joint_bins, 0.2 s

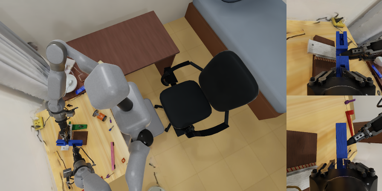R joints -105 -56 51 110 9 19 9, 483 -11 132, 28 73 -62, 20 59 78, 22. L joints 103 48 -53 -115 -147 13 16, 456 30 133, 27 -74 -62, -42 -67 61, 11. Camera -7 210 1188, -13 -28 -95, -90 43 0

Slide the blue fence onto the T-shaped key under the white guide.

135 133 124 131 126 133 126 103 131 126 132 132 134 128 133 0
